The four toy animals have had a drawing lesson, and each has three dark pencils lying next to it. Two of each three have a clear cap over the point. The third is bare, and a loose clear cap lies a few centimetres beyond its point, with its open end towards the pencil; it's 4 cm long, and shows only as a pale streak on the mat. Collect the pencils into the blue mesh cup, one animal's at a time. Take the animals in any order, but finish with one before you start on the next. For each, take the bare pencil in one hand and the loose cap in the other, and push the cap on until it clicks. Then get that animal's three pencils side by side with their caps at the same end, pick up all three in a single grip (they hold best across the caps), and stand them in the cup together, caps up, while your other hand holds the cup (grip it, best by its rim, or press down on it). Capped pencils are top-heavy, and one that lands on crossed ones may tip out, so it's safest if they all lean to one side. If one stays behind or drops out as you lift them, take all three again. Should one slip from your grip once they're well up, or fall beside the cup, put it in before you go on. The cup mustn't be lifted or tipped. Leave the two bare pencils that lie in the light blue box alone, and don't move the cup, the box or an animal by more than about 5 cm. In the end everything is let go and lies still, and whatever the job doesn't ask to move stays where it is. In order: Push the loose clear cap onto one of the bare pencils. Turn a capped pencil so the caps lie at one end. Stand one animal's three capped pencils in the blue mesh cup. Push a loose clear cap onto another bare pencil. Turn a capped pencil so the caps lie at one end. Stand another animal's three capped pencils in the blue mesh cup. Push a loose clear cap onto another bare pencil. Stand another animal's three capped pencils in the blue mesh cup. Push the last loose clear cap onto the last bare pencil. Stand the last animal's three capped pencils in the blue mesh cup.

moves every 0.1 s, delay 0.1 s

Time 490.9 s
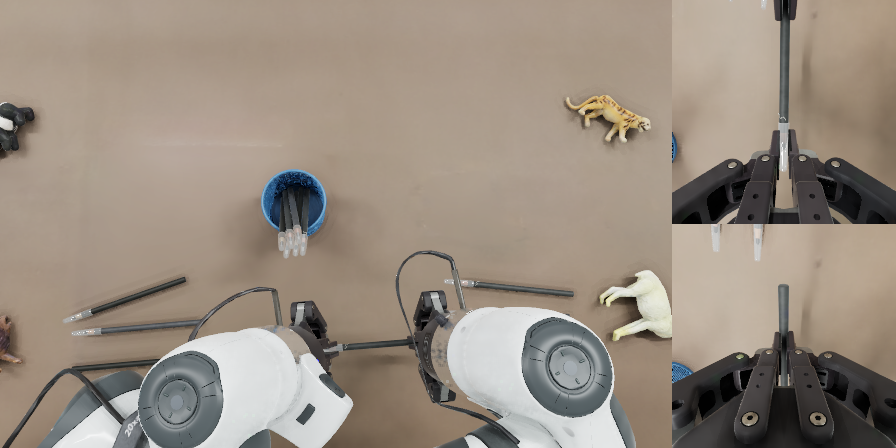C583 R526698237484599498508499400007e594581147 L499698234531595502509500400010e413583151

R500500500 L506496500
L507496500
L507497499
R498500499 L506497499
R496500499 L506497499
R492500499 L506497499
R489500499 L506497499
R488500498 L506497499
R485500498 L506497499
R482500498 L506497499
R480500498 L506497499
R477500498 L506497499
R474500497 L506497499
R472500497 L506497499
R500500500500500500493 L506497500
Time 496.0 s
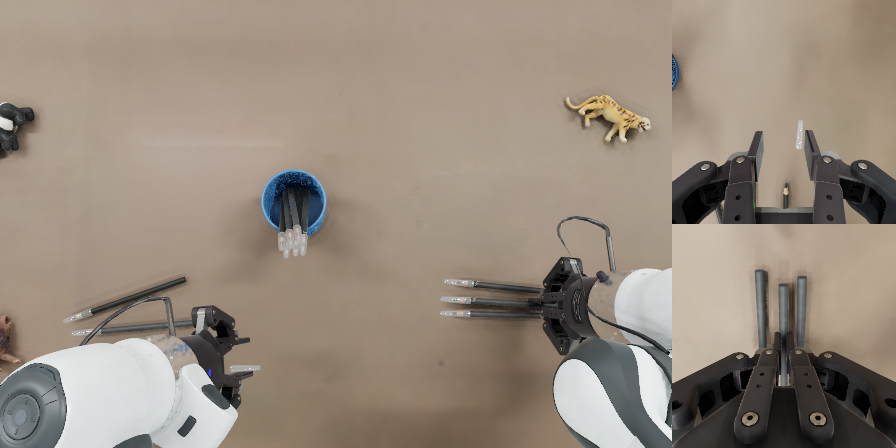C583 R573718249480598501494500400007e600582156 L472696232530595502509499400039e405582135

hold
hold
hold
hold
R500499500500500500514 L498495504500500499492
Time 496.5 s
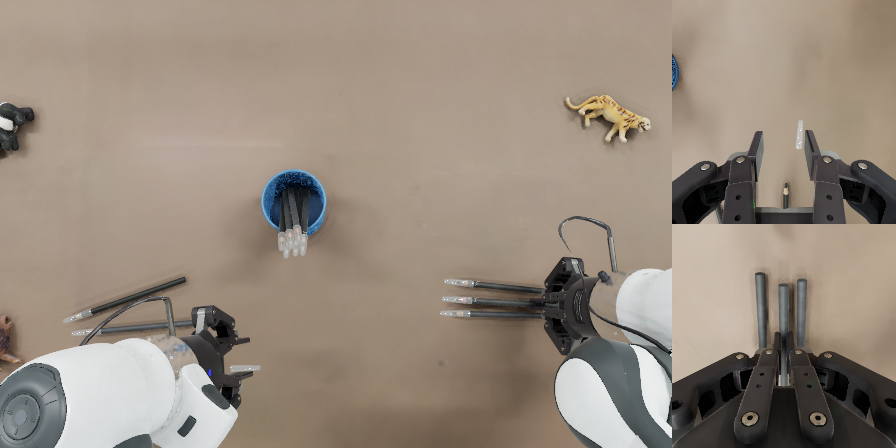C583 R573718249480598501494500400007e600582156 L472696232530595502509499400039e405582135

R500499500500501500512 L495489508500500499492
R499492500500501500512 L486486520499503495492
R498485500 L478485531497506491500
R488478501500500498500 L469486550496509485500
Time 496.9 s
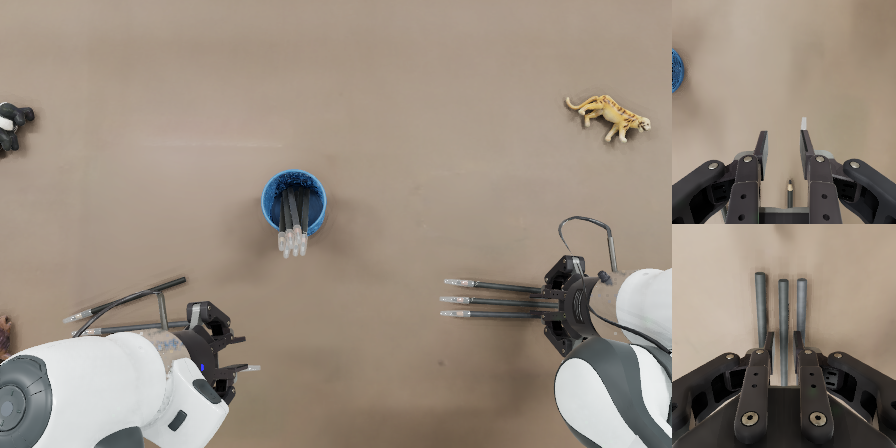C583 R573718249480598501494500400020e600582156 L470695233531595502508499400031e404582135

R478471501500500496500 L465489566495511482500
R461473501499501491500 L472495577494512480500
R450479502498501487500 L482500583493512479500
R445487502498501485500 L500504583494513479500
